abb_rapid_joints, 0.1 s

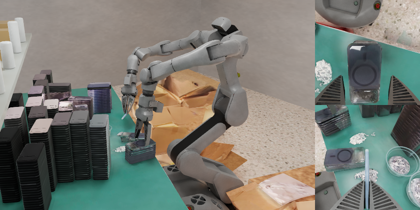R joints -24 -66 -52 -113 45 -52 34, 550 -143 125, 31 50 -81, 87 -50 2, 7. L joints -31 46 120 -88 18 -31 -57, 567 226 110, 17 4 -99, -22 98 0, 95. Camera 1012 1684 855, -32 -88 -34, -94 34 0
T_ROB_R: MoveAbsJ [-23.9,-66.2,-52.4,-112.5,45.3,-51.8,33.9], vmax, fine, tool0;
T_ROB_R: g_MoveTo 7.2;
T_ROB_L: MoveAbsJ [-31.3,45.8,120.4,-87.9,17.8,-31.2,-57.4], vmax, fine, tool0;
T_ROB_L: g_MoveTo 95.5;

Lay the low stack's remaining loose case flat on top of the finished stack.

T_ROB_R: MoveAbsJ [-30.7,-63.3,-46.9,-116.3,54.8,-54.9,18.7], vmax, fine, tool0;
T_ROB_R: g_MoveTo 0.0;
T_ROB_L: MoveAbsJ [-35.0,49.7,120.4,-91.4,16.3,-32.9,-59.8], vmax, fine, tool0;
T_ROB_L: g_MoveTo 95.7;
